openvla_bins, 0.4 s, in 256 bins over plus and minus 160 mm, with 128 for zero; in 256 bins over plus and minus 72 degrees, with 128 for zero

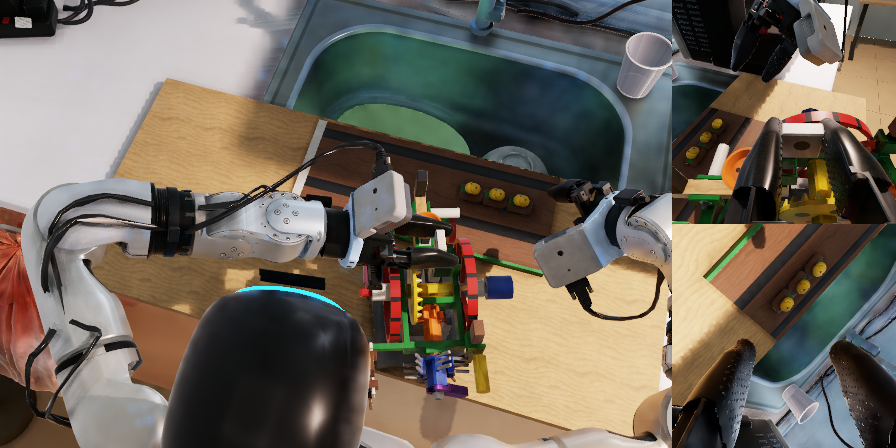R 260 -11 824, -23 -10 97, -52 -83 -21, 51. L 110 21 755, 96 10 24, 3 87 -49, 24. Camera 860, 0 -47 -88

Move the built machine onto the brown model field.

128 128 128 128 128 128 169 128 129 128 128 128 128 0
